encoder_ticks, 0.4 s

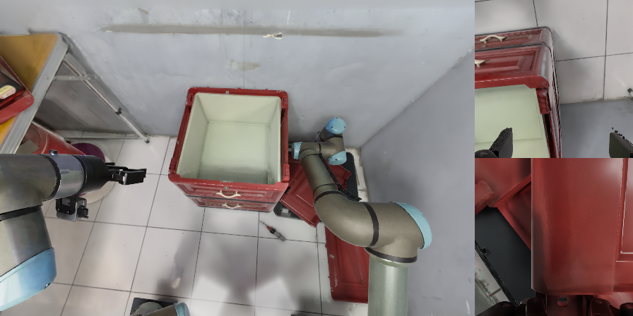R joints -87 -154 -60 -54 93 -51, 822 -383 74, 3 5 -100, -82 57 0, 31. L joints -69 -69 -99 -80 78 28, 460 280 646, 42 -5 -91, 13 99 0, 88. Camera 296 -44 1135, 41 7 -91, 9 -100 -4
1062,296,1362,1435,3102,1467,31,1269,1266,922,1134,2930,2364,88

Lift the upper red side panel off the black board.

1040,375,1340,1380,3103,1446,0,1269,1266,922,1134,2930,2364,88
